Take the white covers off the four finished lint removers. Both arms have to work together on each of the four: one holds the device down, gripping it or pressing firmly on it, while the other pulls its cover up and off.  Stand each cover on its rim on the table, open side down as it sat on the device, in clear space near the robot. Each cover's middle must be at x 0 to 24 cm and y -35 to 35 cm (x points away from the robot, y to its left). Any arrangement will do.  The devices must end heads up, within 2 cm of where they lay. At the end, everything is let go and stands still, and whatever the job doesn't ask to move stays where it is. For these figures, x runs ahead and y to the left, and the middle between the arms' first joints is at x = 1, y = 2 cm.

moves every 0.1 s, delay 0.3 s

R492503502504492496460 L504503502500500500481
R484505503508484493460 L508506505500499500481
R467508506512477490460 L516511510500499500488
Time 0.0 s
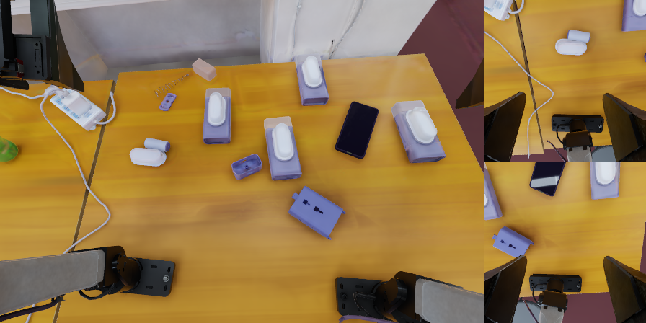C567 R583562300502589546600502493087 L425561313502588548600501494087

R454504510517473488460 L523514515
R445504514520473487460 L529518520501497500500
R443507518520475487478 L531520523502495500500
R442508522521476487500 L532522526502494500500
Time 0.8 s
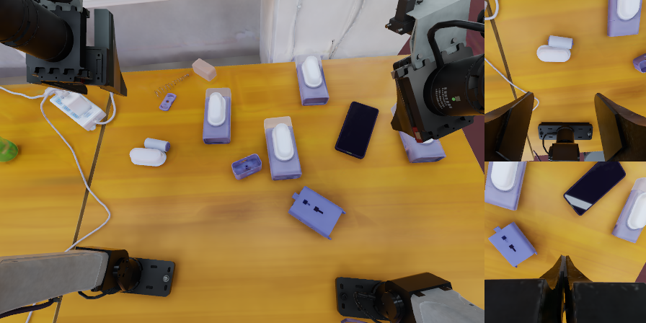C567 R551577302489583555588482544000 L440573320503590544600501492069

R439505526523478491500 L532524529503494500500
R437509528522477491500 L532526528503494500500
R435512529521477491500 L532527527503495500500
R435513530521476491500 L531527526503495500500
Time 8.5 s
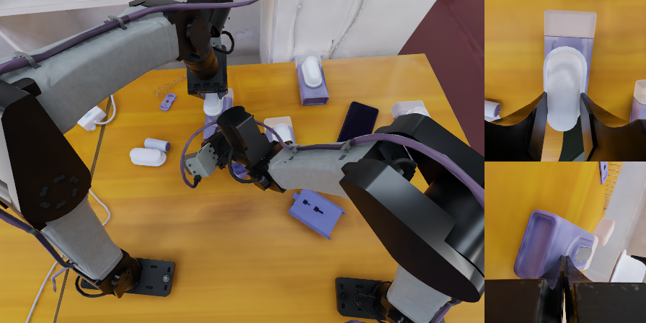C567 R477627330434553553469416545000 L476610346498589545600501502035

R502506496497500498500 L501504500
R503507497497500498500 L501503500
R503506497497500498500 L501503500
R503506497497500498500 L501503500
R502506497497500498500 L501503500
R497490502497500498500 L493497504
R492473508497500498500 L484491507
R492474508 L465478507
R493475507 L447466507
R492475507504500504500 L438462486
R492475508505500505500 L438457465
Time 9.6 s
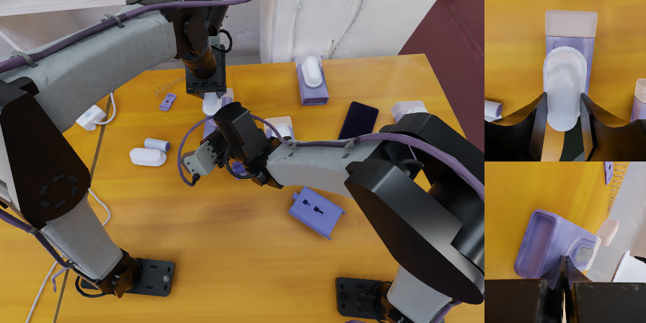C567 R477627330438560550465421550000 L473609347499590544600501502035

R491475509506500506500 L449465440502502500490
R492475509506500506500 L459479426501503500490
R491475509506500506500 L467497421499503500490
R491476509506500506500 L471506421498502500490
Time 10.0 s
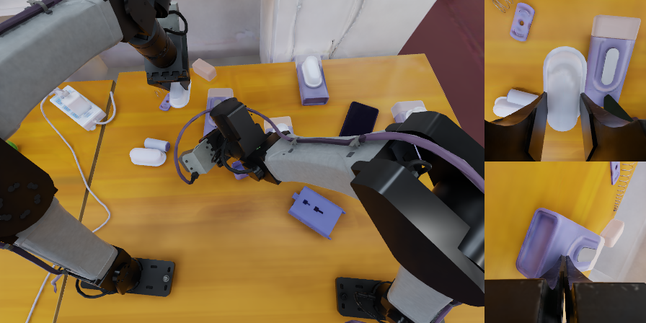C567 R478627330438561549464422552000 L452598341497589546600501505035

R491476509506499505500 L474516424
R492477508506499505500 L475523426
R492478508506499505500 L478535435
R493478508507499505500 L481542445
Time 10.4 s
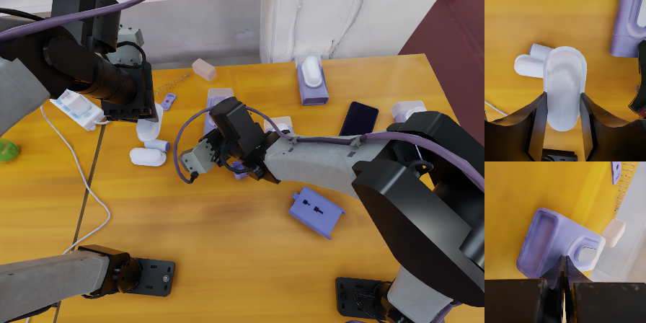C567 R478627330439562549464423553000 L442598315497589546600501504035

R493479508507500505500 L486548461
R494480508506500505500 L490549476
R494483508506500504500 L494544491504501499490
R495488507505500503500 L497540500506501499490
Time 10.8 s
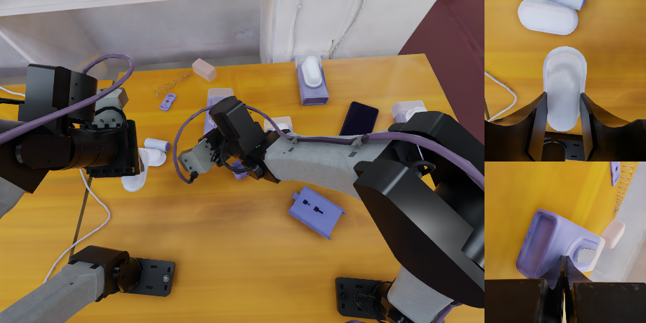C567 R477626330438562548464423552000 L435611292497591541600502504035

R497493505504500502500 L499533507508501499490
R499497502 L499529510508500499490
L499520513508500498490
R501502500 L500514514508500498490
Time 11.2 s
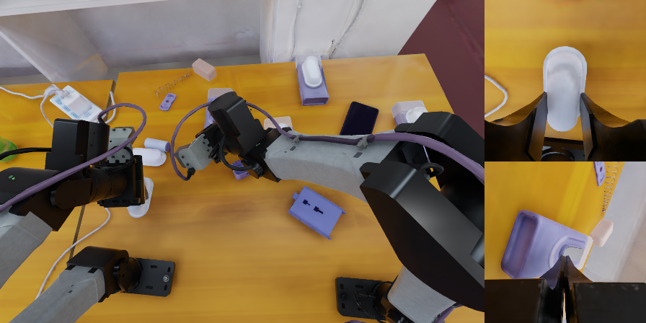C567 R475622331436557551467419549000 L433627285497592538600502503035

R502503500 L500508513507500499490
R502504499 L501505509505500499490
R502504499 L501503507504500499490
R502504499 L501503506503500499490
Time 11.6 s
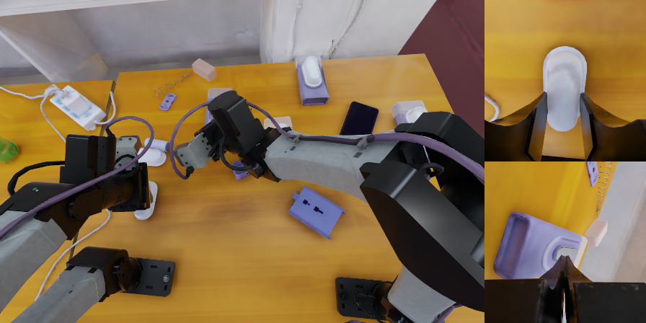C567 R475621332435556552468418548000 L433632286497591542600501503035

R502504499 L500503504
R502504499 L500503504
R502504499 L500503503
R502504499 L500501503
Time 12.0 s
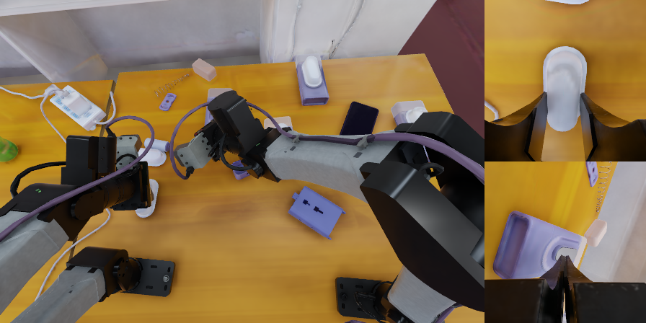C567 R475621332435556552468418548000 L433632287498590544600501503035

R501504499
R501504498
R501503499
R502504499
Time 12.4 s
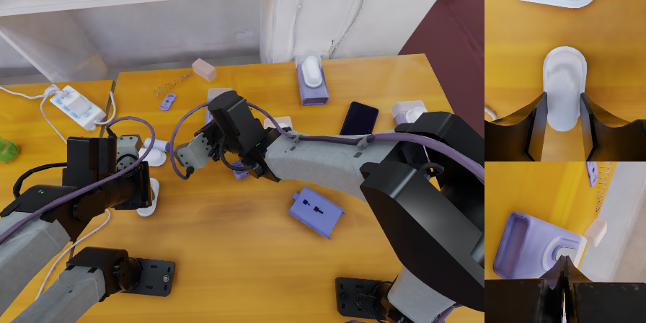C567 R475621332435556552468418548000 L433633288498589545600500503035

R502503499
R501503499
R501503499
R501502499
R501503499
R501502499
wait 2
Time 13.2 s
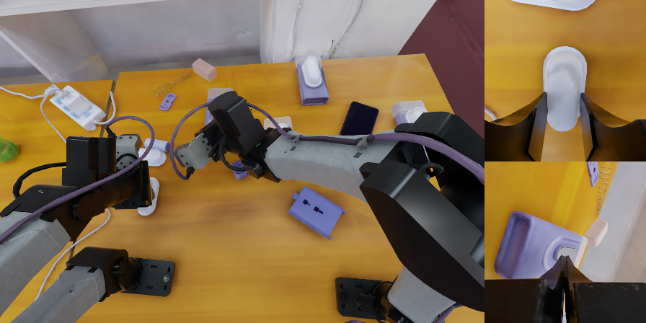C567 R475621332435556551467418548000 L433633288498589545600500503035

hold
L500499499500500500534
L500496499500500500534
L500488499500500500525
L500479499
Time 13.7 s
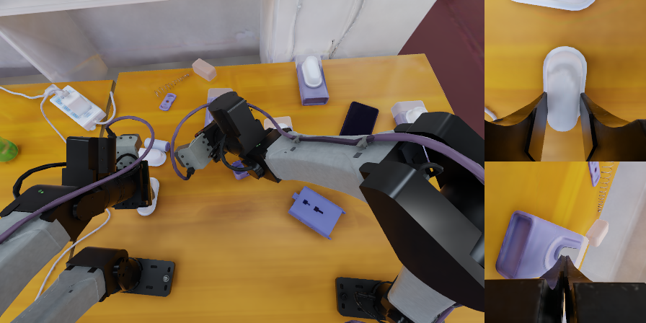C567 R475621332435556551467419548000 L433633288498589545600500503042

R500495499499501499500 L501459500
R501489499499502499500 L503441503
R509480494499504499500 L512427504
R517470490499505499500 L521423502
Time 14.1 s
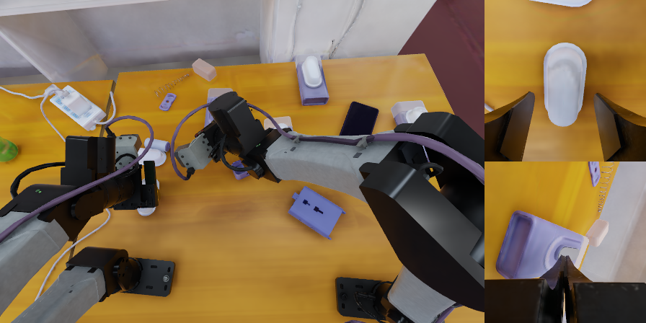C567 R475621332435556551467419548000 L433629288498589545600500503067

R530468479499505500500 L536432504495498501500
R542476469498505500500 L542442507494494502500
R552492461496506498500 L551466512493492503500
R556500459496506498500 L554479518496489504500
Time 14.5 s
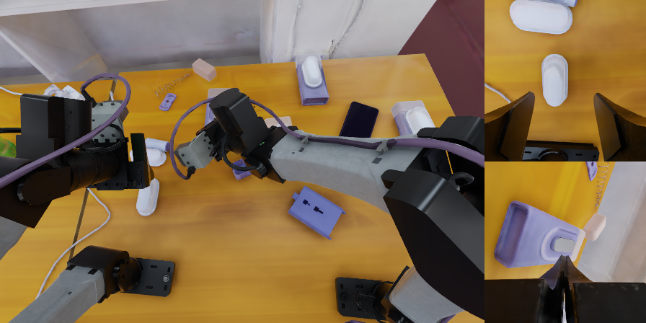C567 R479614329436555554468418547000 L441603295503586551600497498067

R556503463496507498500 L558494524499488504500
R555503467496507499500 L561501529502488503500
R550504473497508499500 L563507532503488502500
R547508476496507499500 L567508536506489501500
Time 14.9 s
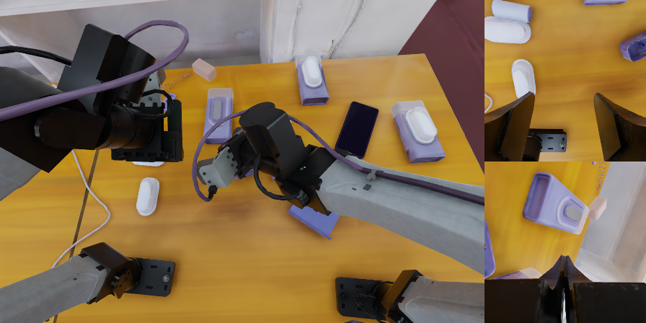C567 R495611315438557554468419549000 L462597302502590544600499496067

R543513480496507499500 L571508537508490499500
R540515484495507498500 L573509535509491498500
R533516488495506498500 L568509529508492498500
R528516492496506499500 L564509525508492499500
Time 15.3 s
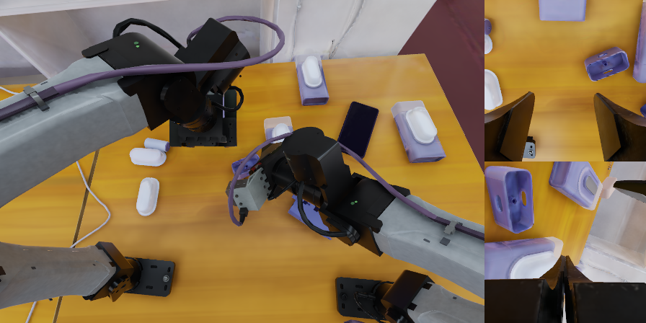C567 R510611306441557558471419550000 L484603310497591541600503501067

R522516495496505499500 L555509519507493499500
R517514497496505499500 L549509514506493500500
R509506501498504500500 L539509508505494501500
R505502501 L533508505505494502500
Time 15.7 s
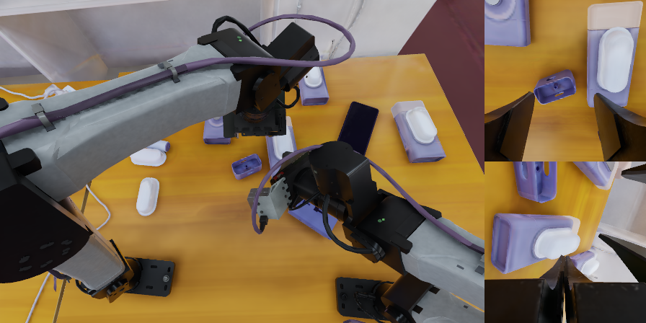C567 R520615303446559560472420554000 L506609318498590544600501504067

R503501501 L522507501504495504500
R503501501 L514505500503496504500
R503500501 L504502499502496505500
R502500501 L499500498502497505500
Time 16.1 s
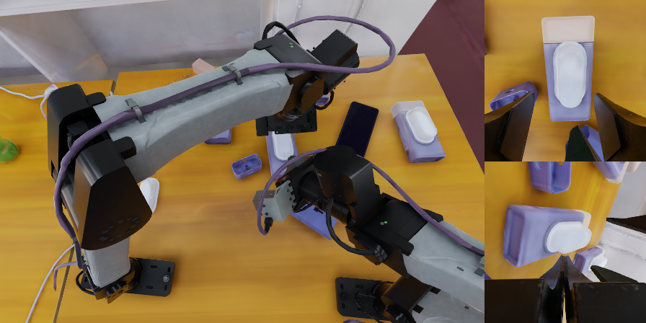C567 R521617303447560560472421555000 L520613321499588547600497507067

R502500501 L497499498502497505500
R502500501 L496500498502498505500
L497499498502498505500
L497499498502498505500
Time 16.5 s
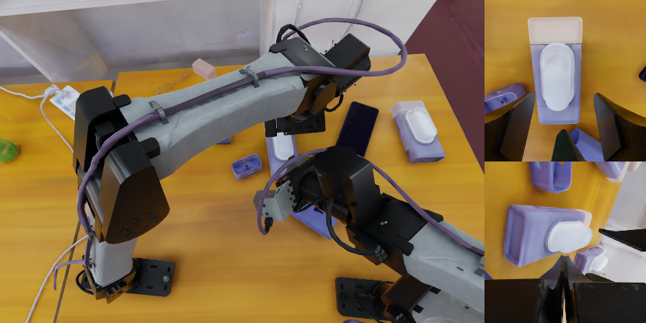C567 R522617303448560560473421556000 L522613321499588547600497508067

L497500498502498504500
L497501498501499503500
L497501499
L498501500
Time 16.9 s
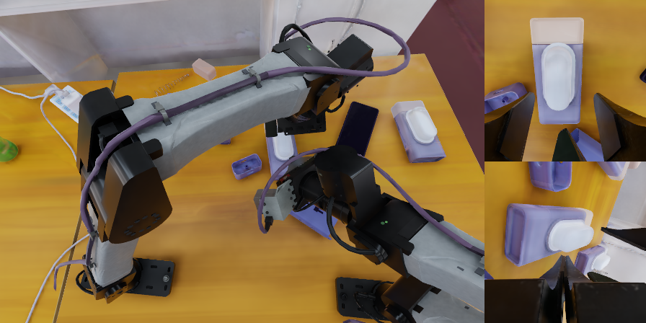C567 R522617303448560560474422556000 L522613321496588548600499509067

hold
hold
hold
hold
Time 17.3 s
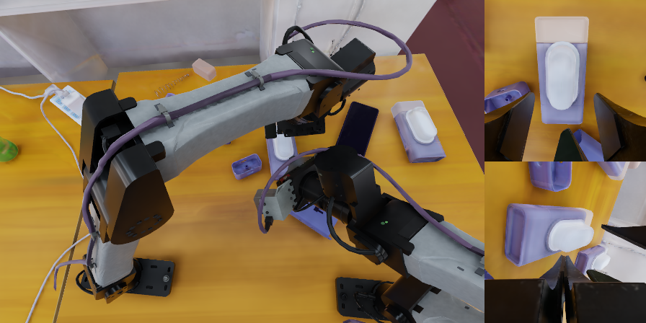C567 R522617303448560560474422556000 L521613321494587548600502510067

R499504502 L500505501
R499510504 L500510502
R499513505 L499517502
R498517506 L498524502
R497516504 L500524503
R496514504 L503521505
R496513502 L505518506502501497500
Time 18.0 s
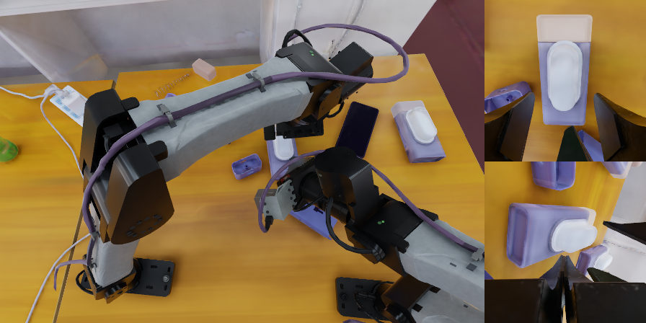C567 R523620303449561561475422557000 L519617320492588547599504510067

R497513502 L505518506502501497500
R498513500 L504514505
R498513499 L503511505
R499513499 L503508505
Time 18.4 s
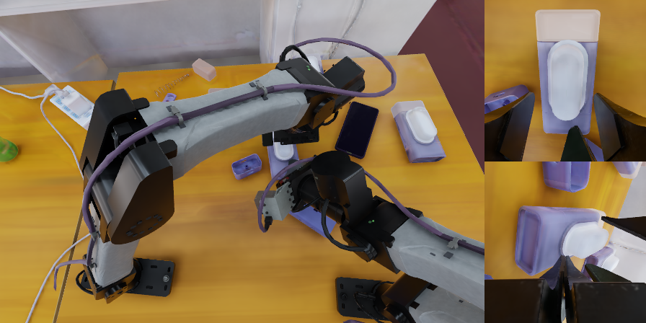C567 R523625303449561561475422557000 L519622320492588547599503510067

R499514498 L502507504
R499513498 L502506504
R500513496498498498500 L501506503
R501513495497498497500 L501506503
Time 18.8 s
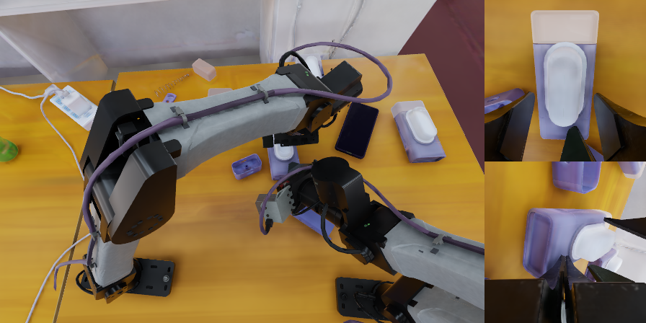C567 R523627303448558562476420555000 L520623320493588548600502510067

R501513495496498497500 L501506503
R501513495496498497500 L500505503500501500460
R501513495496498497500 L501503502500501500460
R501513495496498497500 L501502501500501500466
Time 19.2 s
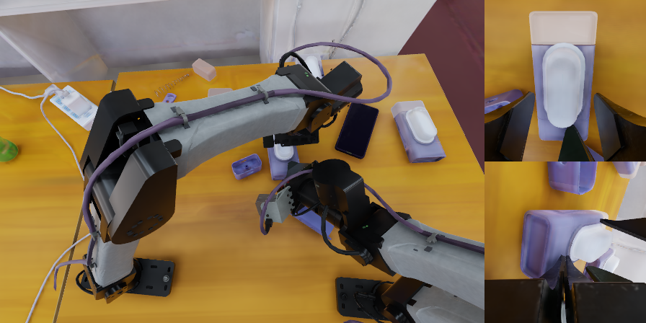C567 R523627304447557563477419554000 L520623320494587548600502510067

R502513494496499497500 L501501500500501500484
R503512494495499497500 L501501500500501500484
R503512493495499497500 L500501500500500500484
R503512493495499497500 L500497500
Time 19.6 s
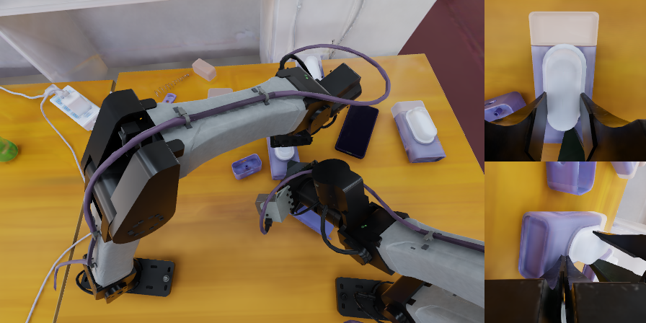C567 R522627305447556564477418552000 L520624321494587549600502509035

R503511494495499498500 L500492500
R503511494495500498500 L500487500
R502510494495500498500 L501481500
R502510494495500498500 L499475499
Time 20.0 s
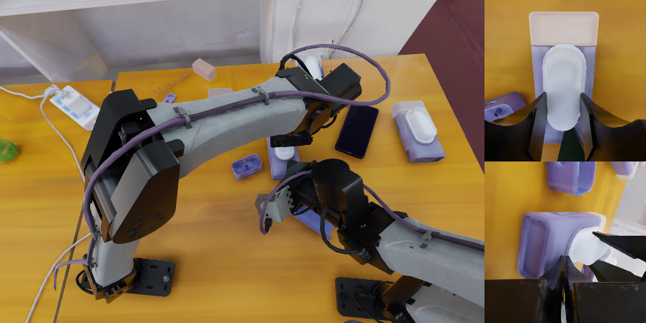C567 R522627305447556564476418552000 L520624321494587549600502508035

R503510494495500498500 L499468498
R503510494495500498500 L498464497
R503511494495500498500 L496460496
R503511494495500498500 L495462495
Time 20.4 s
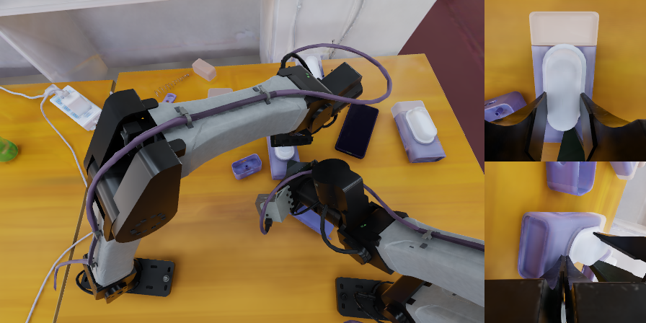C567 R522627305447556564476418552000 L520623321493587548600503508035

R502510494495500498500 L492463494
R502510494495500498500 L493465494
R503510494495500498500 L494466495
R502510494495500498500 L495468496
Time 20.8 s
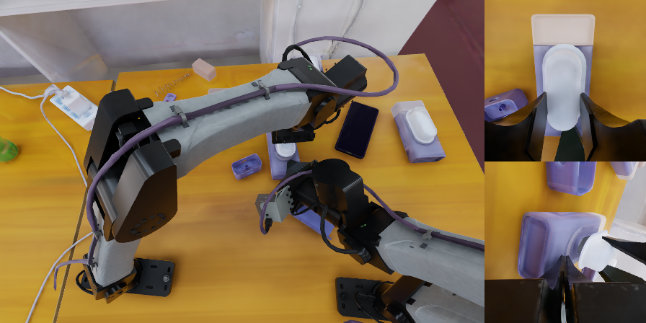C567 R522627305447556564476418552000 L520620321493588548600504508035

R502510494495500498500 L496468497501500497490
R503510494495500498500 L497468497501500497490
R502510494495500498500 L497468497502500497490
R502510494495500498500 L497471496501500497490
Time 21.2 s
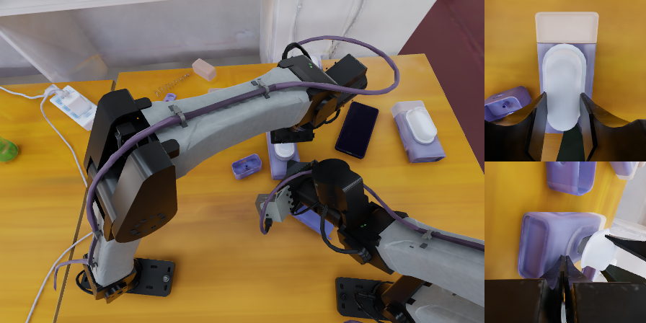C567 R522627305447556564476418552000 L520620320492588547600504508035

R503510494495500498500 L497481497
R503510494495500498500 L498493498
R503510494495500498500 L499503498
R503510494495500498500 L499507498
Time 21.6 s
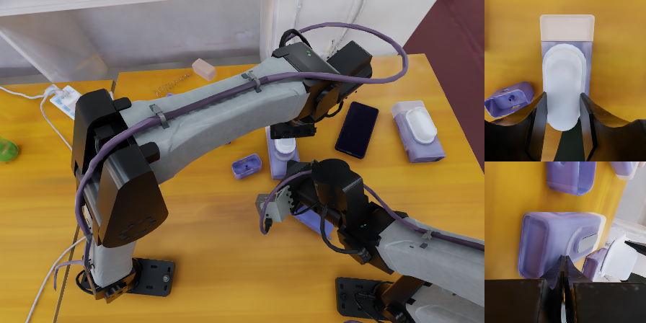C567 R522627305447556564476418552000 L519611320495587549600501508035

R502510494495500498500 L501506499
R502510494495500498500 L501506499
R503510494495500498500 L501506499
R503510494495500498500 L501505500
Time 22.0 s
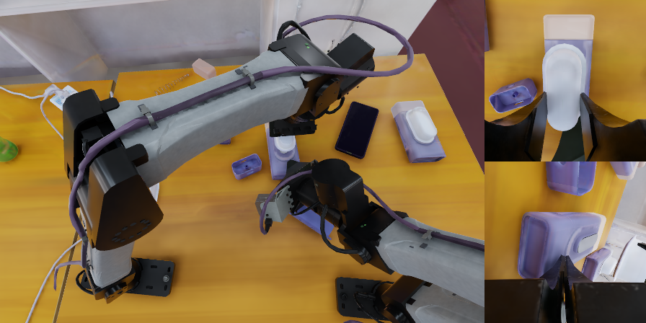C567 R522627305447556564476418552000 L519610320495587549600501508035

R503510494495500498500 L501505500
R502510494495500498500 L501505500
R502510494495500498500 L501505500
R503510494495500498500 L500505500
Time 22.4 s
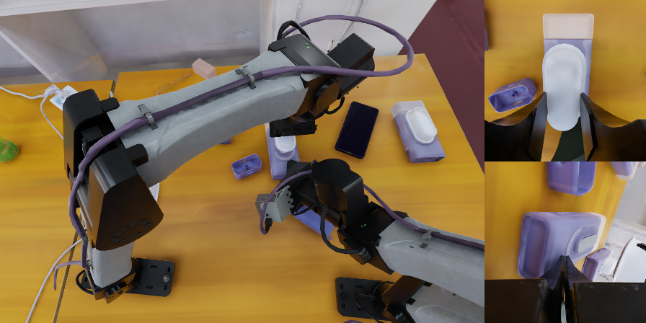C567 R522627305447556564476418552000 L519610319495587549600501508035

R498493502495500498500 L493499506
R493475510495500498500 L487494511
R493476508496500498500 L466483512
R495478506 L448473511501501500490
R495478507504500504500 L434467493
R493477508506500505500 L434460479504503496490
R493476509506500505500 L441466464505504495490
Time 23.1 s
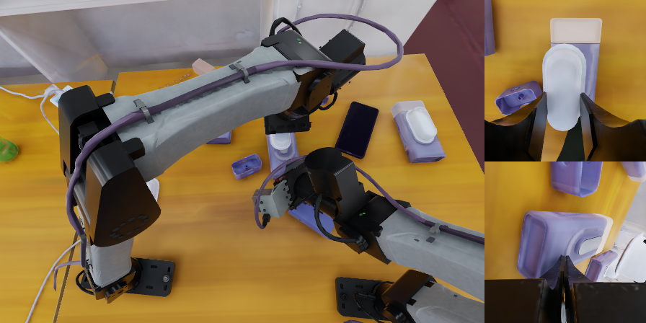C567 R522627305451565558471425560000 L510611321491589545599505509035

R493477509506500505500 L447476458505505495490
R492478510506500505500 L450495456504504496490
R492478511507500505500 L451507456503503496490
R492478512508500505500 L460521463504502496490
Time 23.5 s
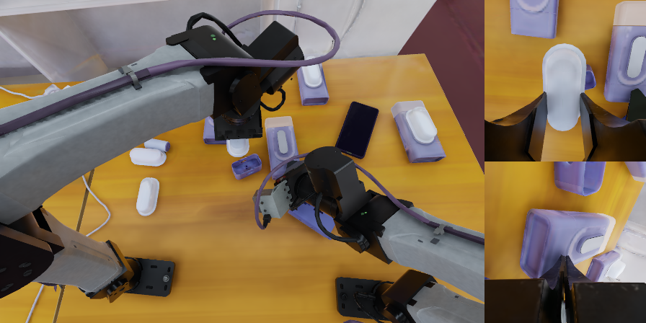C567 R523627304451567557470426561000 L487602309492589545600505508035

R493481510507500505500 L468531470504502495490
R494486508506500504500 L480538482505502495490
R495489507505500503500 L489541490505503495490
R496491506504500503500 L499538499506503494490
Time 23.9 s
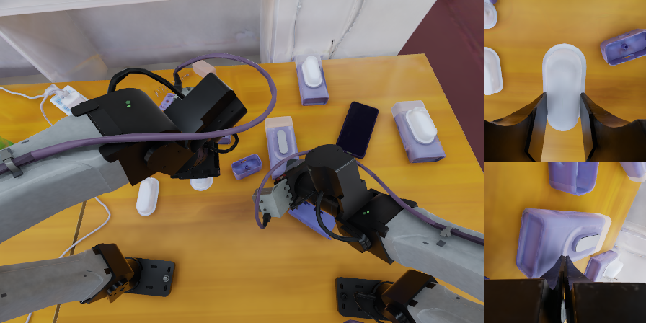C567 R522625305450565558471425560000 L470610293492589544600506506035

R497493505503500502500 L505535505507503493490
R498496503 L509527509507502492490
R499498502 L511522511507502492490
L511516511506501493490
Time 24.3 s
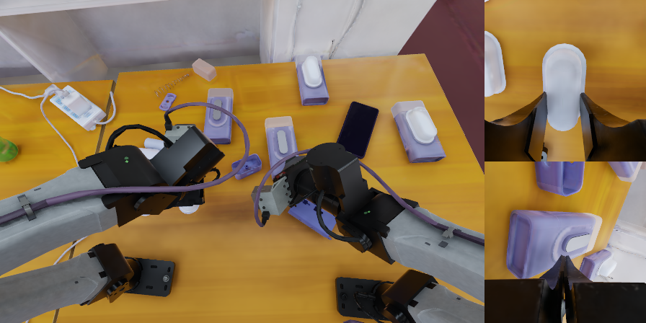C567 R521622306449562560473422557000 L463626286491590543600508504035

L509514510505501495490
L508508509504501496490
L507503508504500496490
L505501506503500497490
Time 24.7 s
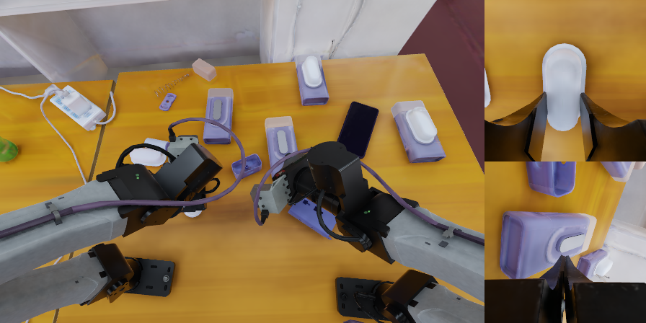C567 R521621307448560560474421556000 L464633287494589545600505503035

L503501505502500498490
L502501504
L502501504
L502501503
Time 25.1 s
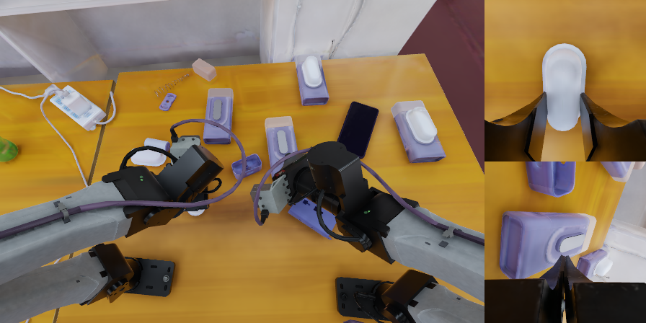C567 R521621307448560560474421556000 L465633288496588547600503503035

L501500503
hold
hold
hold
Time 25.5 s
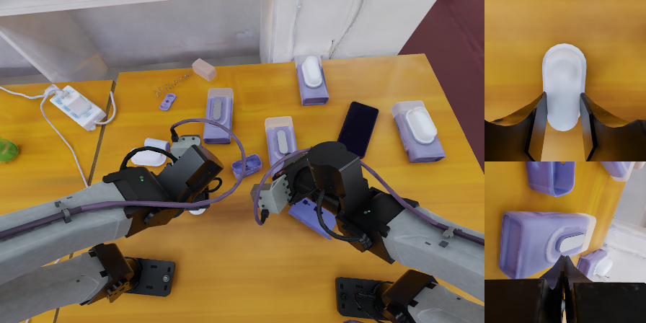C567 R521621307448560561474421556000 L465633288497588548600501503035

hold
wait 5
R502495501499503501500 L500499499500500500534
R504489502498505503500 L499497499500500500534
R509477506494514508500 L500490499500500500525
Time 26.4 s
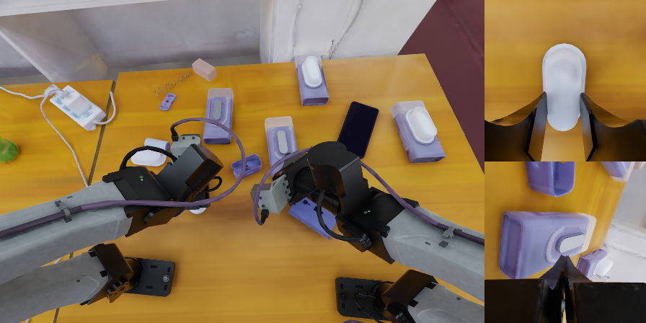C567 R521621307448560561474421556000 L465633289497588548600501503035

R514468509491521512500 L500483499
R523460519488527515500 L501467500
R531462526486530515500 L503451503
R541473535483532514500 L512436510507509504500
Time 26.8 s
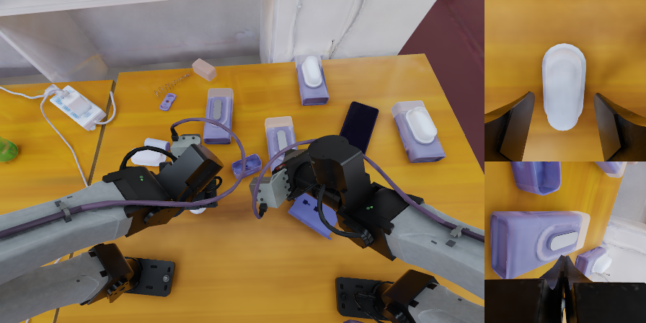C567 R520615310448558563484421559000 L465633289497588548600502503067

R543484538481531514500 L516430513510517510500
R542500542479530515540 L522434520514524517500
R540511543479529516540 L526440526517528522500
R535515544480528517540 L531457534519529525460
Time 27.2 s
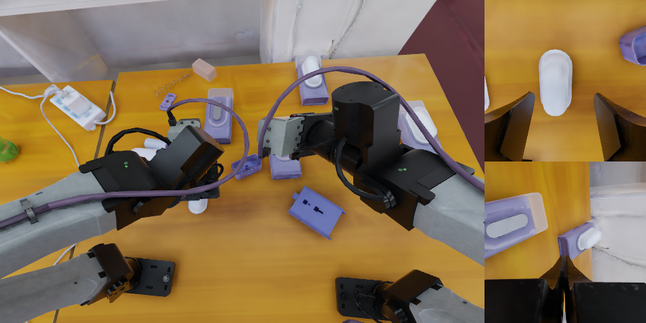C567 R530597325459553574518425564000 L471617293502585553600499497067

R532515546481527518529 L538467541521529525460
R527515546482527519524 L546478547523530523460
R524517544483527519510 L556481554525531520471
R517522540483528519500 L562484557526532517479
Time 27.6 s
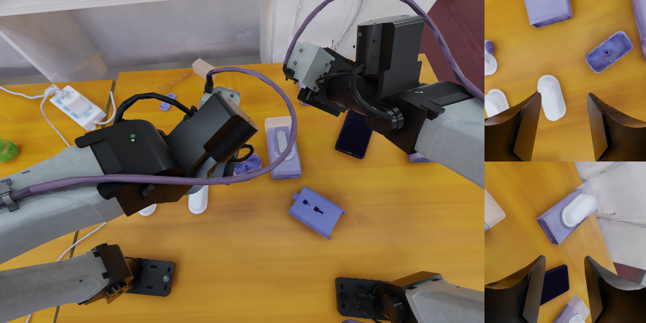C567 R544597347475560576553443563063 L483604303504576564591524466025

R512525537482528519500 L567483559527533515500
R506528532481530519500 L571483560528533513500
R504530528481531519500 L573482561529533512500
R501532520480533518500 L574483561528534511500
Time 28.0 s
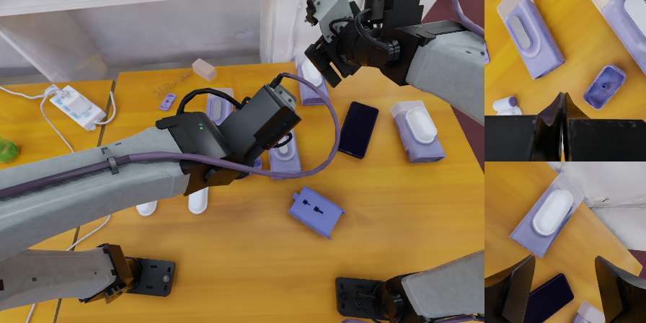C567 R549598363481563575575460553068 L496607316510569572571546446000

R499534514480533517500 L575483559527535511500
R497534506479534517500 L572483558527535510500
R495534500479534517500 L568482556527535510500
R494531494482525511500 L562483551524531508500
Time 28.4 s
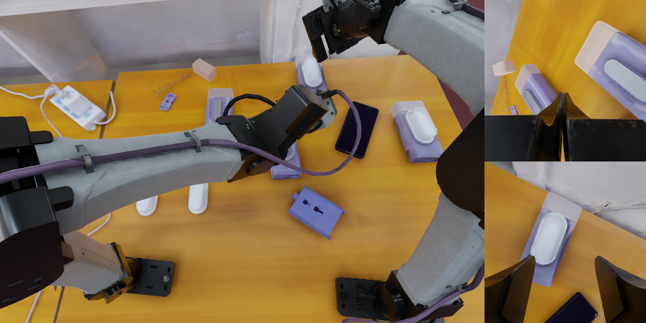C567 R548602377487568572592482534068 L515612332525558578540567437000

R495530491485517506500 L559483546521527505500
R497526487488510501500 L554483539516518501500
R497522488491506499500 L548485535511512498500
R497519489492504498500 L541487529508507496500
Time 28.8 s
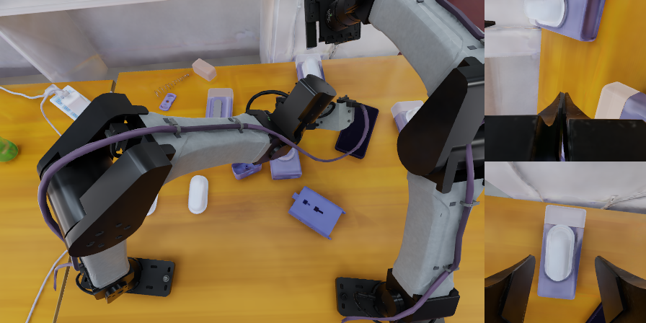C567 R547605381493574566599500511068 L530616347541549577511581442000

R497518490493503497500 L533490525505504496500
R497517491494503497500 L524494519503502497500
R497518491494502497500 L519497514502502498500
R497516492494501497500 L512498508
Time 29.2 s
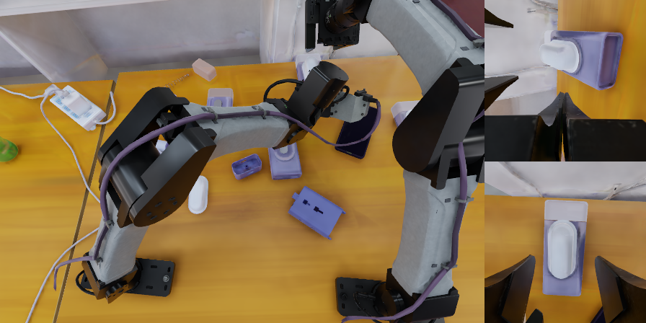C567 R547607380494576564600502507068 L542615357548543577506585448000

R499514494495501498500 L508498504
R501509496497501498500 L506497503
R502501499 L506496503
R501496501 L506496503
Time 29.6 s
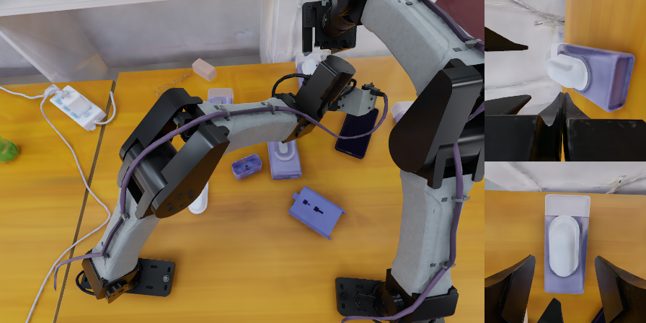C567 R546611378497580561600500506068 L545615360548542577506586449000

R500495501 L506496503
R500496501 L505496503
R499496501 L504499502
R499496501 L502501501
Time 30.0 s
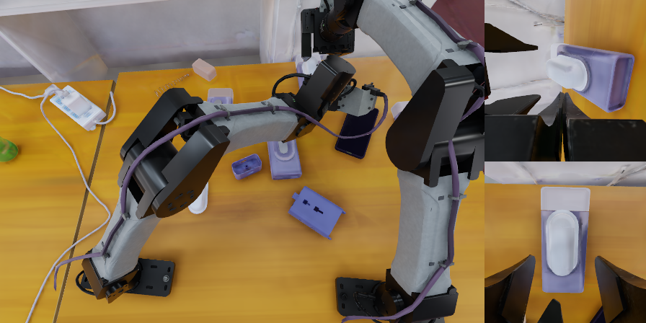C567 R546612378498580559600499505068 L546614360549541577506586450000

R499496501
R500496501
R499496501
R499496501
